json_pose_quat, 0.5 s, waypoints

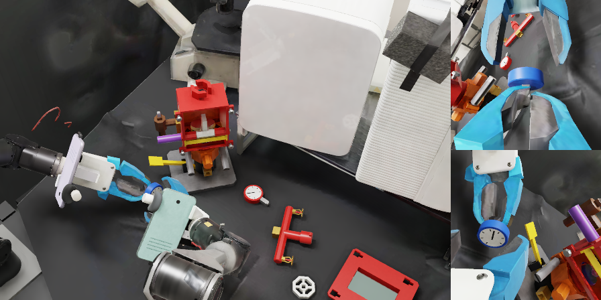R 303 19 92, 31 87 -38, 76 1 65, 76. L 318 68 74, 40 -81 -42, -73 -1 -68, 7. Camera -191 -482 1119, 53 34 -78, 54 -84 0
{"right": {"position": [0.303, 0.019, 0.092], "rotation": [0.124, -0.443, -0.702, -0.545], "gripper": 0.076}, "left": {"position": [0.318, 0.068, 0.074], "rotation": [0.068, 0.468, -0.700, 0.535], "gripper": 0.007}}

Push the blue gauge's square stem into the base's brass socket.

{"right": {"position": [0.313, 0.041, 0.081], "rotation": [0.125, -0.450, -0.699, -0.542]}, "left": {"position": [0.318, 0.068, 0.075], "rotation": [0.069, 0.468, -0.699, 0.535], "gripper": 0.000}}
